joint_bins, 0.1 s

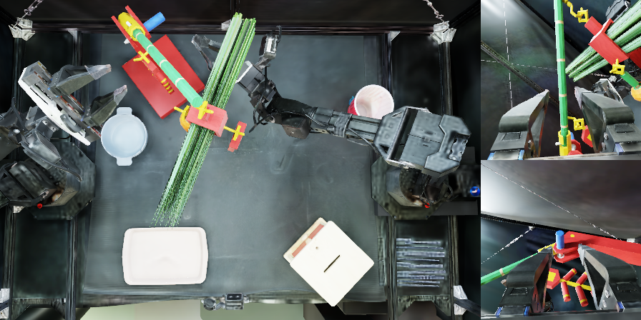R joints -23 24 15 19 -61 70, 282 74 288, 60 73 32, 27 20 -94, 34. L joints 44 -50 53 52 -32 -4, 155 193 436, 31 -91 25, -54 -39 -74, 34. Camera -6 4 1005, 6 -2 -100, 0 -100 2

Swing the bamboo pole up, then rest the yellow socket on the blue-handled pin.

128 127 130 128 127 129 139 130 126 129 131 127 124 140
